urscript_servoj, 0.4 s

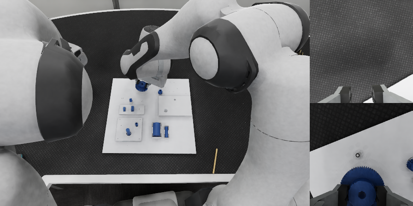R joints 11 32 11 -118 12 149 84, 536 -10 72, -8 19 -98, -48 -87 -13, 32. L joints -60 16 61 -136 -23 142 10, 502 270 172, 0 0 -100, 81 -59 0, 24. Camera -11 13 809, 51 -8 -86, -14 -99 0
servoj([0.1984, 0.5599, 0.1926, -2.0592, 0.2172, 2.5983, 1.4588]) # right
rq_move(150) # right
servoj([-1.0396, 0.2854, 1.0592, -2.3715, -0.4024, 2.4703, 0.1675]) # left
rq_move(176) # left

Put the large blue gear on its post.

servoj([0.2056, 0.6255, 0.1883, -2.0064, 0.2133, 2.6047, 1.4630]) # right
rq_move(186) # right
rq_move(177) # left
